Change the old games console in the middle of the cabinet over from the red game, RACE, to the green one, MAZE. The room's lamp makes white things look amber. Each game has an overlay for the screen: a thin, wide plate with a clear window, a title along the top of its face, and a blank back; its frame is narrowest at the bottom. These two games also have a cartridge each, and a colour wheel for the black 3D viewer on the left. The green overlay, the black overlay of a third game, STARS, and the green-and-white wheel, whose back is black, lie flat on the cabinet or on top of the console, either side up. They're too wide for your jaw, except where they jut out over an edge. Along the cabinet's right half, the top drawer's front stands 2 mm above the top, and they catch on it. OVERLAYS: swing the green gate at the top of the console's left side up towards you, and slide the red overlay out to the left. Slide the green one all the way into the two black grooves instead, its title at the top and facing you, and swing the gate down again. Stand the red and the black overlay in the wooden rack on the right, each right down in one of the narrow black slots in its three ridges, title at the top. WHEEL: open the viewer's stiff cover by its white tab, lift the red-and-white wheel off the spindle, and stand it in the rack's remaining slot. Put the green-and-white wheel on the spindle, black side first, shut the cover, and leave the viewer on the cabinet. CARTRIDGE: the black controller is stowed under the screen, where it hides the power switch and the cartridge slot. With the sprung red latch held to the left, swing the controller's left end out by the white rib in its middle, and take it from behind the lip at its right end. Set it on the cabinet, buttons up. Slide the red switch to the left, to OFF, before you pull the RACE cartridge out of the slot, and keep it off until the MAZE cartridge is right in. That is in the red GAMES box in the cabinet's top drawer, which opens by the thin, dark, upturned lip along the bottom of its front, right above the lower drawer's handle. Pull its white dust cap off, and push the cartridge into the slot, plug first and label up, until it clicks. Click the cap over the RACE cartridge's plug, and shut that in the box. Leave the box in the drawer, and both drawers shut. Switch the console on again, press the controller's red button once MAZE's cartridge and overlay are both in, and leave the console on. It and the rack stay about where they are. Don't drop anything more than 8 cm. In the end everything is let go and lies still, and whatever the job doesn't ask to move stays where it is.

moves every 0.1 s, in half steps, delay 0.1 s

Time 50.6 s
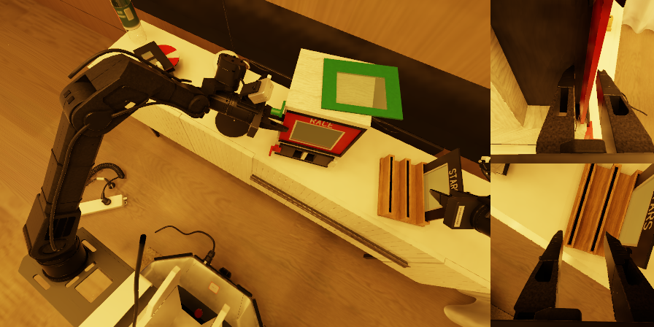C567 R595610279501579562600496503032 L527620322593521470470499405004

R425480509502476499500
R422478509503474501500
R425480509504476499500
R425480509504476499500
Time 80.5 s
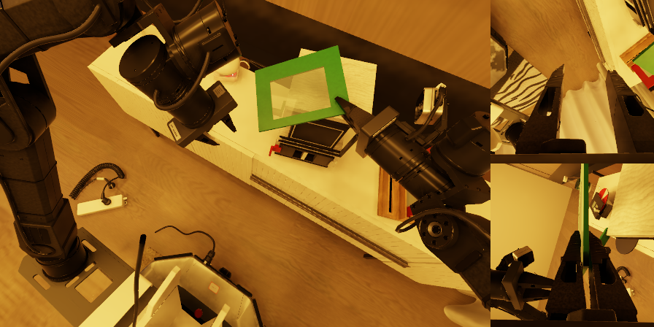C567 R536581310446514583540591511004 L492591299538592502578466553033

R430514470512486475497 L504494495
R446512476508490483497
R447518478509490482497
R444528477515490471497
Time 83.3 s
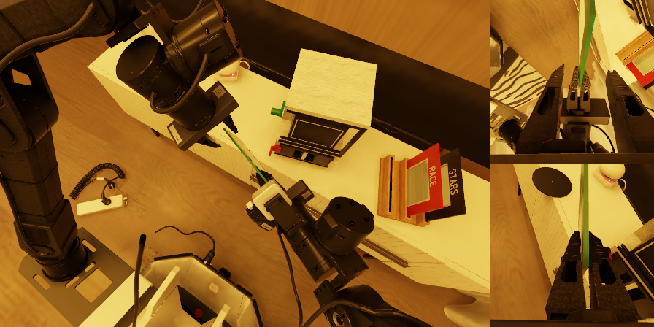C567 R507606287457533584577466553004 L492590298539592503577466553033

R496496498
R496496498
R496496498
R496496498
R496496498
R497496499
hold
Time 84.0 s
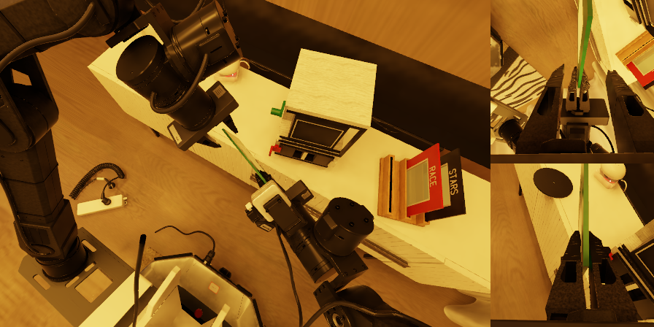C567 R506605287456533584577466554004 L492590298539592503577466553033

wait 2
L509528506496500498500
L518556512492502496500
L509558513493502500500
L507552507
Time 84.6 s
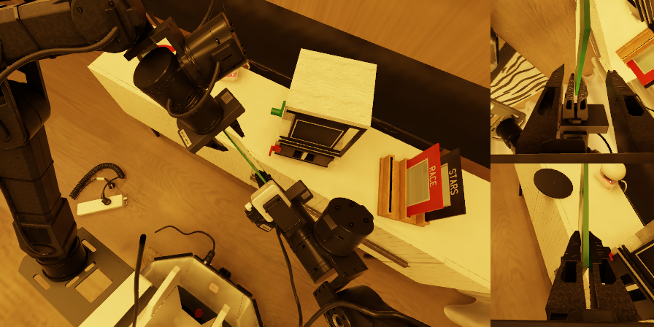C567 R506605287456533584577466554004 L495598299541591498577467554033

L514548503
L507534500
L498514501
L498502501501502502468
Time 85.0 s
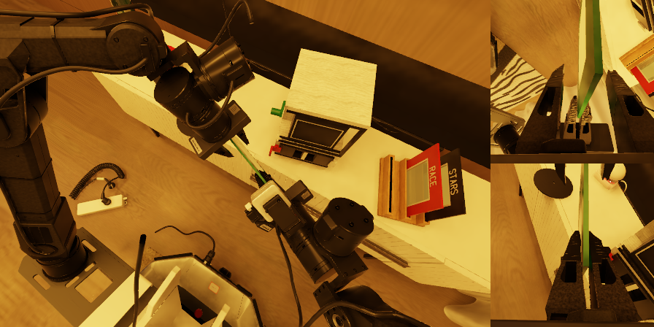C567 R506605287456533584577466554004 L497604299541591498577467554033

L498500501500502500468
L498500501500500500483
hold
hold
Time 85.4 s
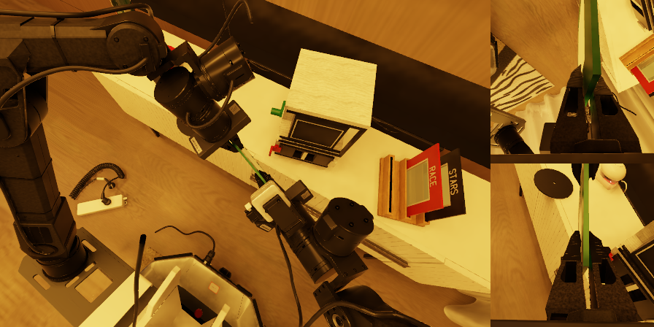C567 R506605287456533584577466554004 L497604299541591498577466554004

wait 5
R500500500502500499533
R500500500500500500533
R499506498497500499523
R497514495494498499505 L503496501
R496516493 L503496501
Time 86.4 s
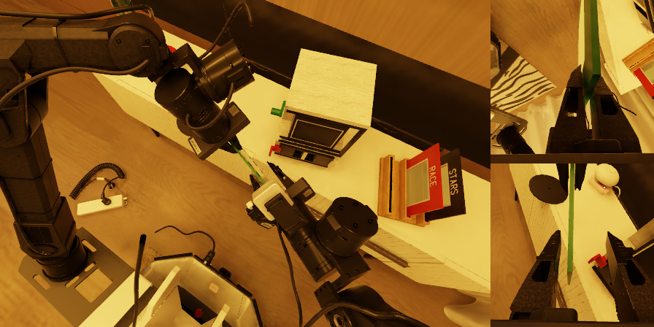C567 R507603288457530585578464552035 L497605299540592498578468554004

R496516493 L503496501
R497516495 L503496501
R508510473 L503496501
R521502452 L503496501
R530496440 L503496501
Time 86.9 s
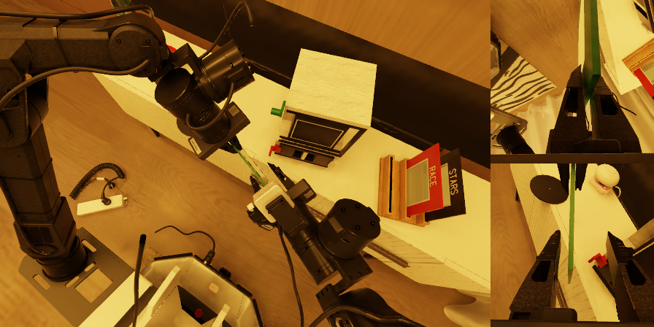C567 R508602285456530585577465553035 L497604299540592498578468554004

R533492437
R551512457492514503500 L496498508504514495497
R566532476488526508500 L489500517507526493497
R547538488487520506500 L488500518507516496497
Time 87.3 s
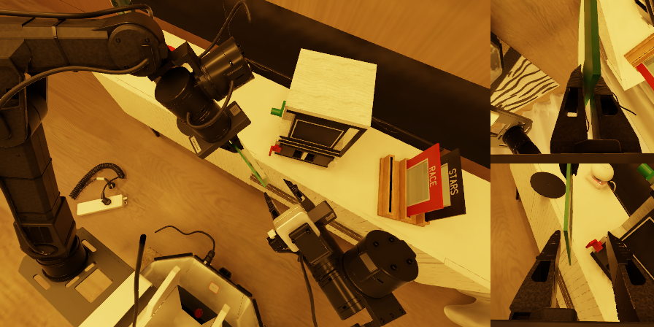C567 R517599278462528588583469546035 L497605300542591496582464545004

R547546488484520505500 L486500519507518496497
R559550487484526508500 L489502519509528492497
R546546486488518503500 L489502517506516494497
R546548486485518503500 L489500517507516493497
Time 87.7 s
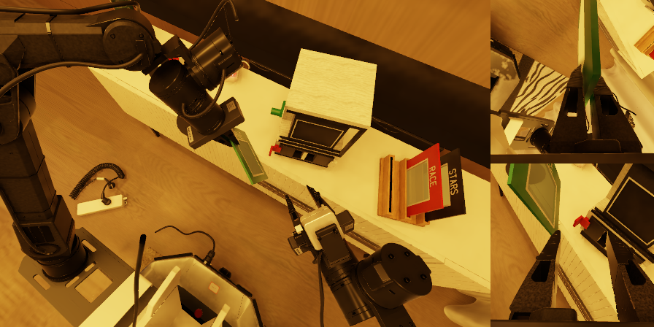C567 R526605277473532591590475536035 L495605304544590494586460532004

R558554486484526508500 L488502518511528491497
R542546487486520504500 L489500517508516494497
R545548485486520504500 L489502517508516494497
R556552482484526508500 L488502518511528491497
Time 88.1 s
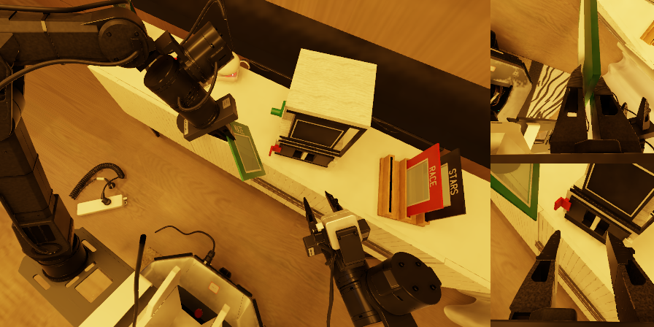C567 R534609276483534593595481524035 L494606306547588492588455516004

R542546484486520504500 L489502517507516493497
R542548484486520504500 L489502517509514492497
R556552482485528510500 L489502517512526490497
R568560479482534509500 L485504524515528490497
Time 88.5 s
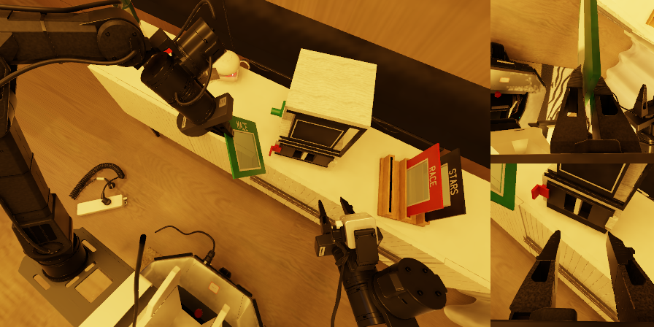C567 R544613274496537593599488509035 L492607309551586490586449498004

R568560476482534509500 L485504524516528487497
R566560476483534511500 L485502524516526485497
R566560476483534511500 L485502524517526486497
R567560478483532511500 L487504523517526486497
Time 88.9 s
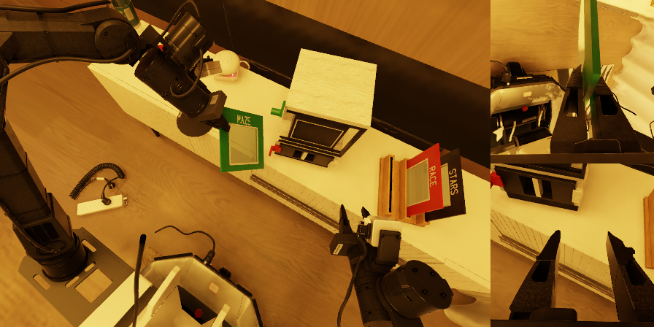C567 R558621272517543589598497483035 L489608314556582487577443471004

R567558478485534510500 L487506523517526486497
R542542484487522506500 L487504523517526486497
R515528490492506503500 L487504523519526485497
R502520492494500502500 L488504522519524485497
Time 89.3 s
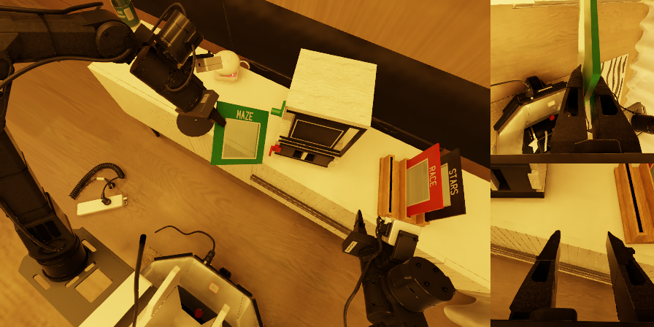C567 R567626270528547584595500469035 L488609318562577485562441448004

R501518490494500502500 L485506522519524485497
R499520491491500501500 L486508519518524483497
R499518491491500501500 L487510520518524483497
R498518489494500502500 L487510520519524485497
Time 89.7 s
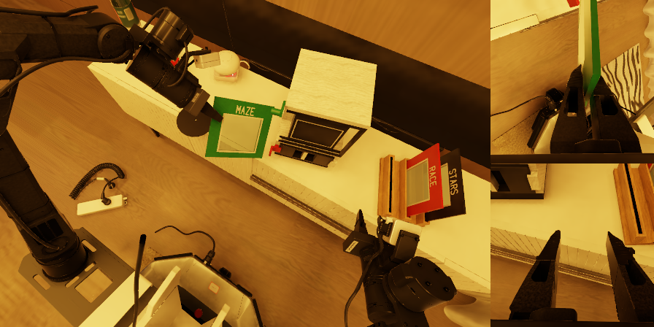C567 R567626270528548584595500469035 L486611322567572484546442432004

R499516491 L488510522519522485497
R499518491494500502500 L487510520518522483497
R498522489491500501500 L487510520519522482497
R498520489491500501500 L486512519519522482497
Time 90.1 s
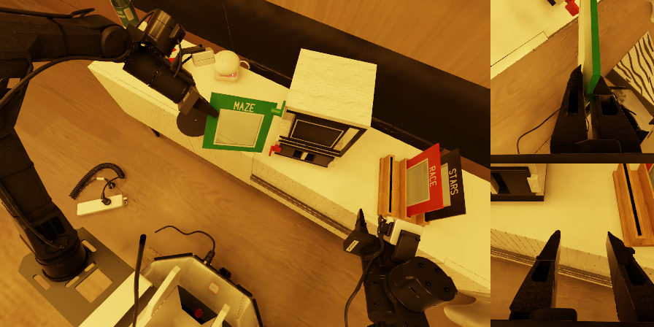C567 R567626270528546584595500469035 L484612326573566481523451416004

R498520489492500503500 L486510519518522481497
R498518489492500503500 L486510519518520481497
R499518491494500502500 L487512520518518481497
R499518491494500502500 L487510520518518481497
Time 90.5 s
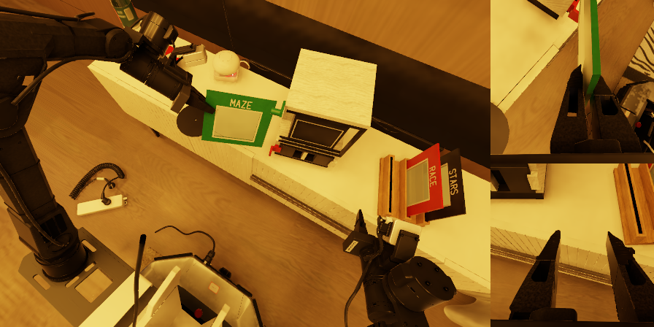C567 R567626270528547584595500469035 L482613330578559479504461408004

R499518491494500502500 L486510519517518479497
R499518491491500501500 L486510519519518478497
R499518491491500501500 L484510520519516478497
R498518489494500502500 L485508522520514475497
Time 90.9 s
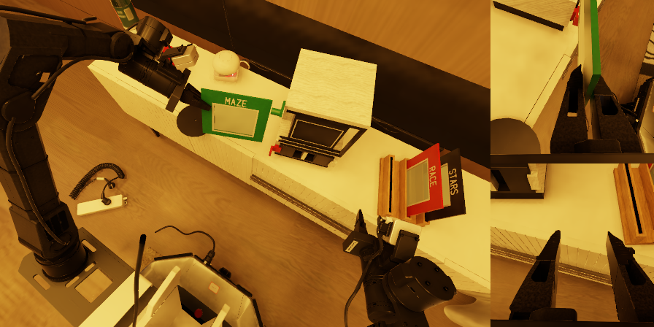C567 R567627270527548583595500469035 L479615334584548475484478404004

R499516491 L488506522520514475497
R499518491494500502500 L487508520520514475497
R498520489492500503500 L486508519518514473497
R498520489492500503500 L501506509509508485497
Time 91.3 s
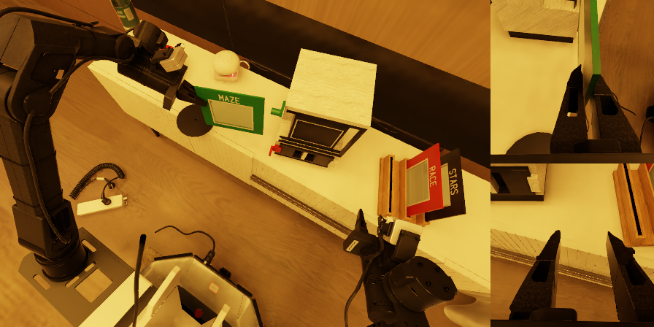C567 R567626270528547584595500469035 L477615337588538472472496404004

R498518489491500501500 L516504499
R498518489491500501500 L523498492
R498518489494500502500 L515496490
R499518491 L511496491
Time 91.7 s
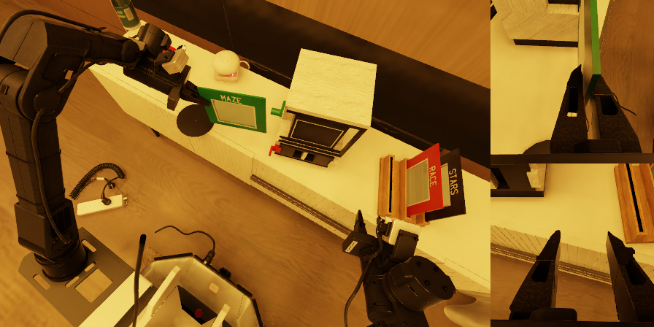C567 R567626270528548583595500469035 L480617338589535472470499405004

R499518491494500502500 L513498491
R498520489492500503500 L515496490
R498520489492500503500 L515496490
R498518489491500501500 L514496493
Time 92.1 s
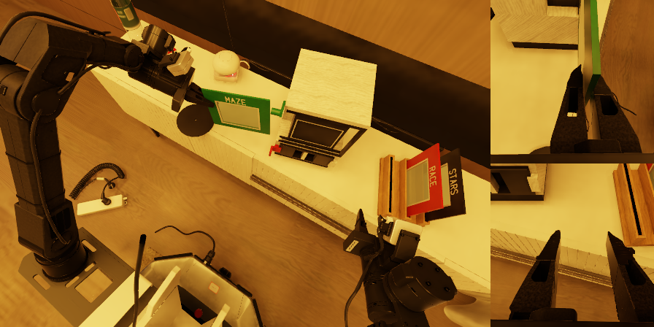C567 R567626270528547584595500469035 L482618338589535472471499404004

R499518491493500500500 L510496493
R499518491494500502500 L503496493
R499518491494500502500 L499496496
R498518489494500502500 L499496496
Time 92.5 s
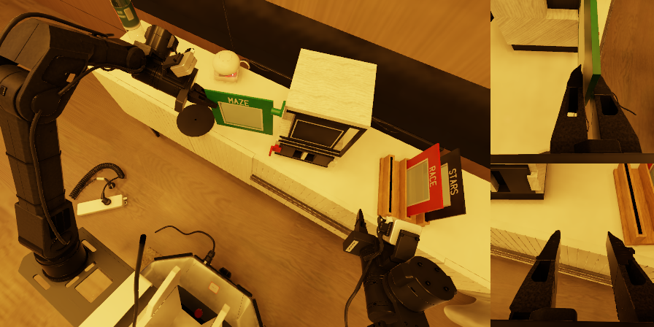C567 R567626270528547584595500469035 L483618337589535472470499405004

R499518491494500502500 L499496496
R498520489492500503500 L499496496
R498520489491500501500 L499494496
R498518489491500501500 L501494497
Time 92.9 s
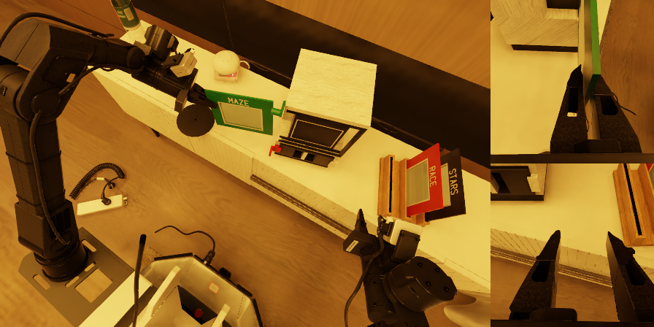C567 R567626270528547584595500469035 L483618337589535472470499405004

R498518489494500502500 L501494497
R499518491494500502500 L501496497
R499518491494500502500 L499496496
R498518489492500503500 L499496496
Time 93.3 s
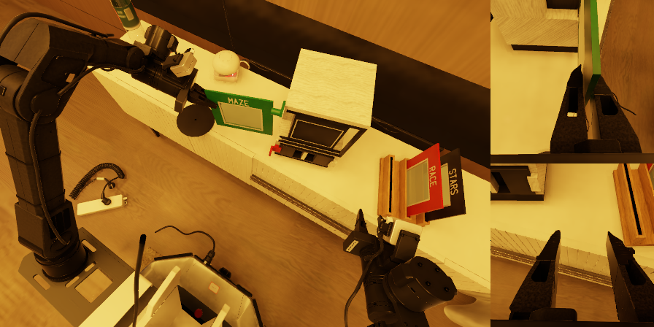C567 R567626270528547584595500469035 L483618337589535472470499405004

R498518489492500503500 L501496497
R499518491494500502500 L501496497
R499518491494502502500 L501496497
R499518491494500502500 L501496497
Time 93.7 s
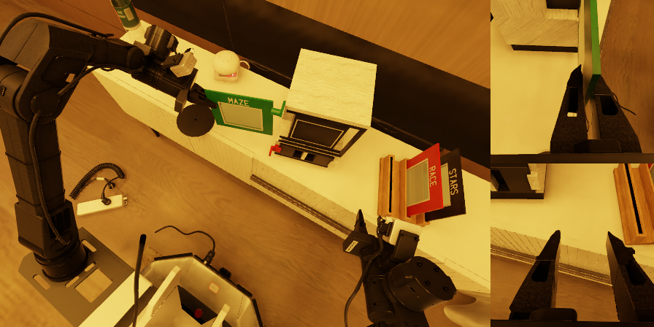C567 R567626270528547584595500468035 L483618337589535472470499405004

R498518489492500503500 L501496497
R498518489491500501500 L501496497
R499518491493500500500
R499518491494500502500
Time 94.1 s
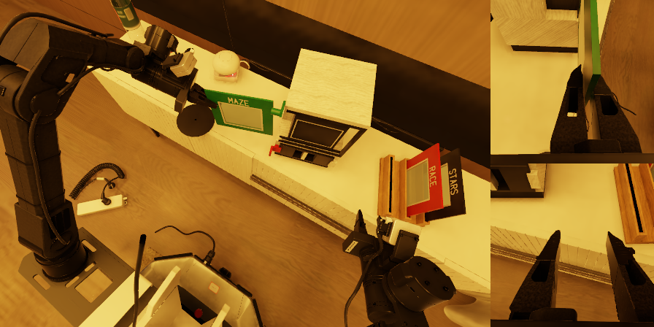C567 R567626270528548583595500469035 L483618337589535472470499405004

R499518491494500502500
R499518491494500502500
R499516491494500502500
R499518491492500503500
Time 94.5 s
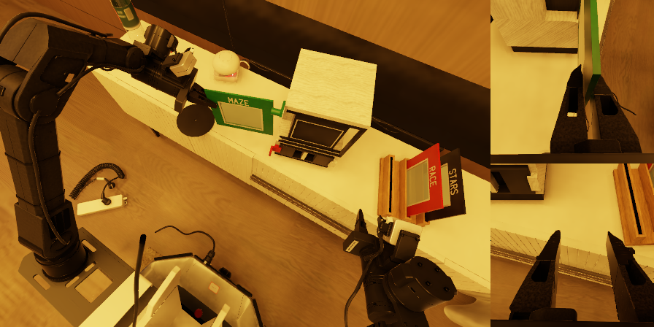C567 R567626270528547584595500468035 L483617337589535472470499405004

R498518489491500501500
R498518489493500500500
R499516491
R499518491494500502500
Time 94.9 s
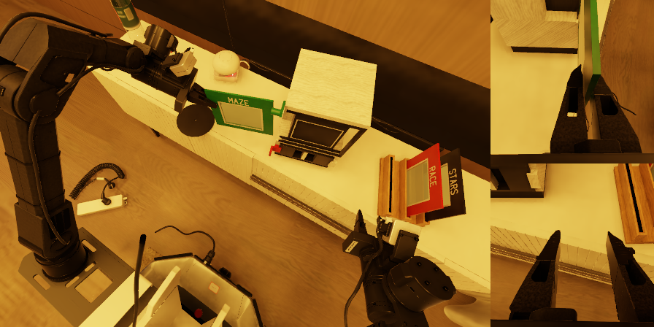C567 R567626270528547584595500469035 L483617337589535471470499405004

R499518491494500502500
R499518491494500502500
R499518491492500503500
R498520489491500501500
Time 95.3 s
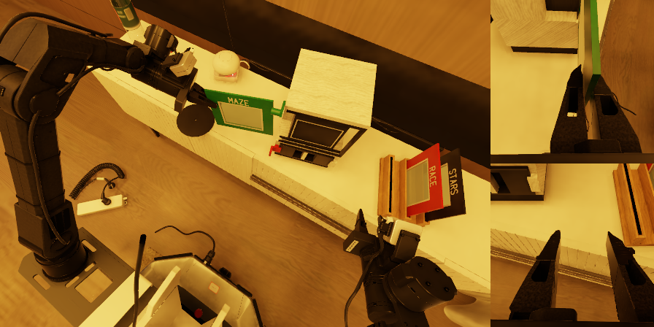C567 R567626270528547584595500468035 L483617337589535471470499405004

R498518489493500500500 L503502498501500502497
R499516491494500502500 L508502497
R499516491494500502500 L509502496
R499518491494500502500 L509502496502498503497
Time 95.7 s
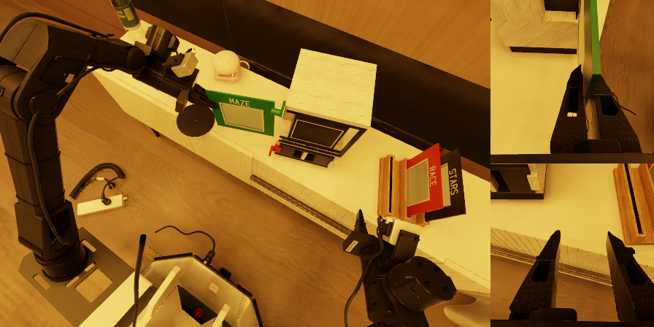C567 R567626270528547584595500469035 L485617336589535471470499405004

R498518489494500502500 L512504497
R499518491494500502500 L514502496
R498520489492500503500 L509502499
R498520489491500501500 L509504499
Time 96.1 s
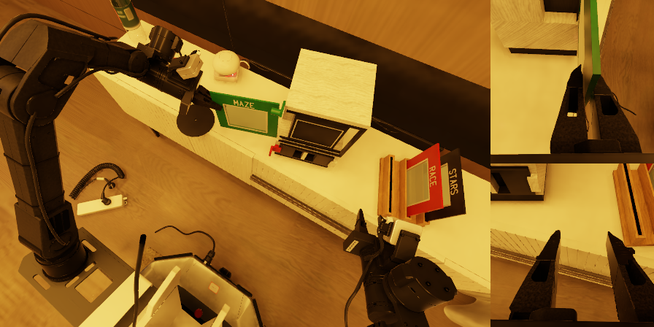C567 R567626270528547584595500468035 L487618335589536472471498404004

R499518491491500501500 L510508501
R499518491494500502500 L508506494
R499516491494500502500 L503504493
R499518491494500502500 L501502494
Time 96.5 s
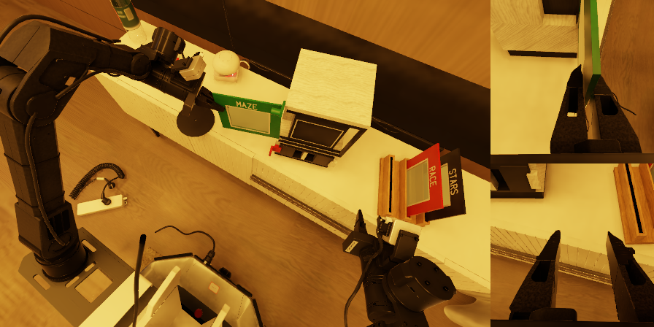C567 R567626270528547584595500469035 L488618334589536472471499404004

R498518489492500503500 L501502494
R498518489492500503500 L505500497
R499518491494500502500 L510498501502500503497
R499518491494500502500 L513500501
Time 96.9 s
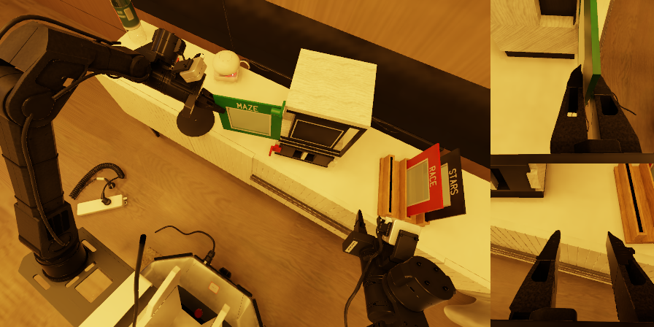C567 R567626270528548584595500469035 L489618333589537472471498404004

R499518491493500500500 L516504502503500505497
R499518491493500500500 L514502500
R498518489494500502500 L513498498501500504497
R498518489492500503500 L512498499502500506497
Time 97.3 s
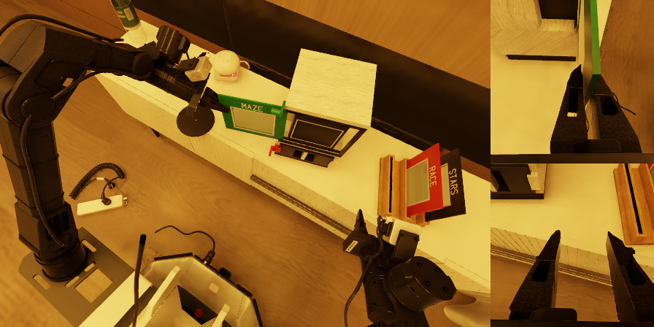C567 R567626270528547584595500469035 L491617333588539472470499404004

R499518491492500503500 L512498499502500506497
R499518491494500502500 L513498498502500506497
R499516491494500502500 L512500499
R499518491494502502500 L513500498502500503497
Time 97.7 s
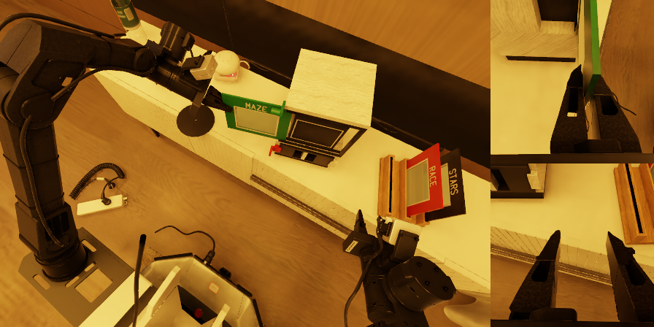C567 R567626270528547584595500469035 L493616332587542473470499405004

R499518491493500500500 L513500498
R498518489494500502500 L513498498502500503497
R498518489492500503500 L513498498501500504497
R498518489492500503500 L515500497501500504497
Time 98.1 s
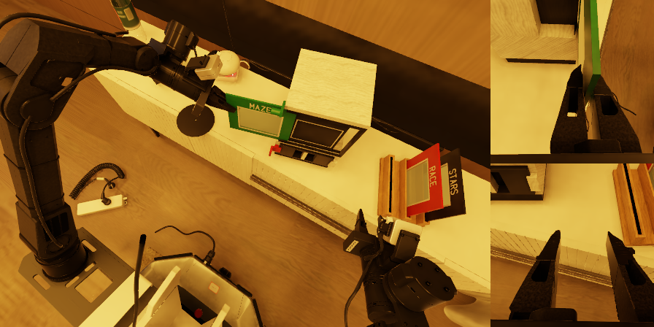C567 R567626270528547584595500468035 L495615332586544473470499404004

R498518489492500503500 L515502497501500504497
R499518491494500502500 L510504501
R499518491494500502500 L506504501
R499518491494500502500 L504506502
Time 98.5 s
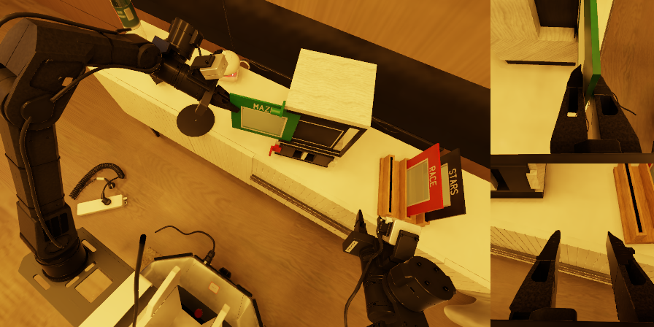C567 R567626270528547584595500468035 L497614331585546473470499404004

R499518491493500500500 L503506501
R499516491493500500500 L503506501
R499518491494500502500 L501506502
R497518492494500502500 L501506502
R498518489492500503500 L501506502
R496518491492500503500 L501506502
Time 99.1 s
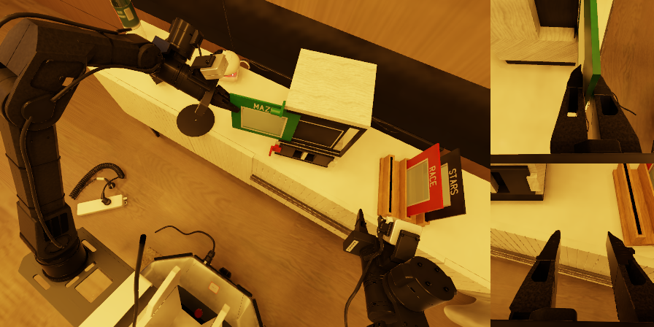C567 R567626270528547584595500468035 L497614331585546473470499404004

R498518489494500502500 L501506502
R499518491494500502500 L501506502
R499518491494500502500 L501506502
R498518489492500503500 L501504502
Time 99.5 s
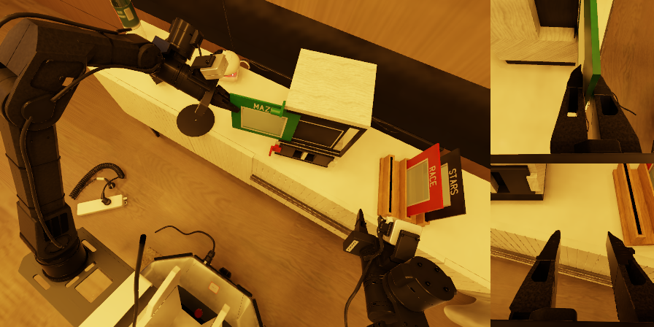C567 R567626270528547584595500468036 L497614331585546473470499404004

R498518489491500501500 L501504502
R499518491493500500500 L501504502
R497518492494500502500 L501504502
R497518492494500502500
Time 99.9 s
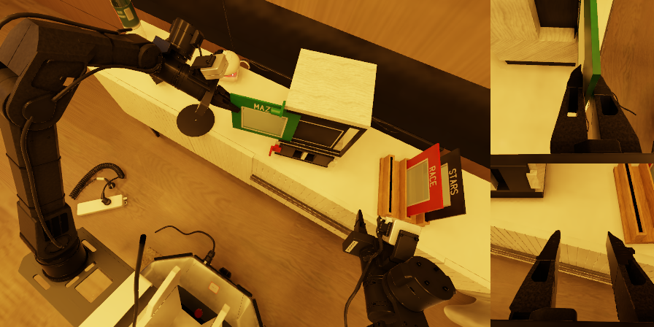C567 R567626270528547584595500468036 L497614331585546473470499405004

R498516489494500502500
R498518489494500502500
R499518491494500502500
R498518489492500503500
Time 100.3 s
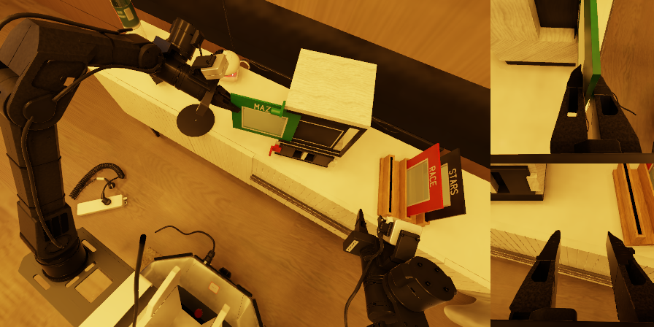C567 R567626270528546584595500468036 L498614331585546473470499405004

R498520489491500501500
R496518491491500501500
R497518492494500502500
R497518492494500502500
